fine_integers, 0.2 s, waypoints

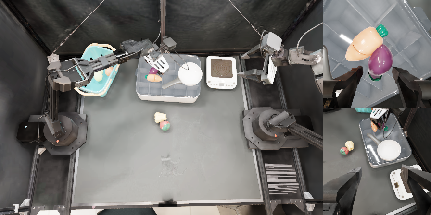R 138 -270 371, 27 74 -62, 95 -32 3, 71. L 282 28 114, 11 -16 -98, 77 64 -2, 62. Camera -271 22 1069, 35 -1 -94, -3 -100 0
13842,-26999,37130,-19884,-14457,-9867,7100,28153,2830,11382,12610,26828,-1492,6191

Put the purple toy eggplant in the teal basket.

13842,-26999,37127,-19900,-14448,-9868,7100,28168,3238,10499,12616,26988,-1356,6258
